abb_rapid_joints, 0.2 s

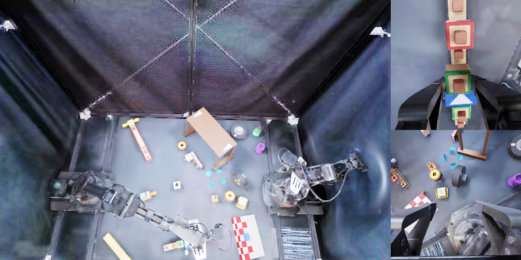R joints 22 -72 43 -17 92 49, 24 -364 254, 12 52 -85, 86 -48 -17, 61. L joints -22 42 -32 1 77 -38, -210 -36 58, 1 -5 -100, -97 -24 0, 31. Camera -228 6 1245, 42 -3 -91, 1 -100 3
T_ROB_R: MoveAbsJ [21.7,-72.2,42.6,-17.2,91.8,49.5], vmax, fine, tool0;
T_ROB_R: g_MoveTo 60.8;
T_ROB_L: MoveAbsJ [-22.0,42.3,-32.2,1.3,77.2,-37.9], vmax, fine, tool0;
T_ROB_L: g_MoveTo 30.6;

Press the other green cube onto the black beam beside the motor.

T_ROB_L: MoveAbsJ [-23.8,39.3,-26.7,4.5,72.1,-40.0], vmax, fine, tool0;
T_ROB_L: g_MoveTo 17.7;
